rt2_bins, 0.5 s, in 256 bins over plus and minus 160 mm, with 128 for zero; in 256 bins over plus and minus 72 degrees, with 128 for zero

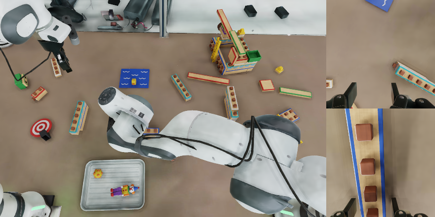R 336 89 15, 1 -26 -97, 100 2 1, 55. L 539 399 247, 0 0 -100, -89 -46 0, 54. Camera 11 -1 904, 45 0 -89, 2 -100 1

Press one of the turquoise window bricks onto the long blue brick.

0 136 130 157 129 128 125 93 128 128 128 128 128 128 98
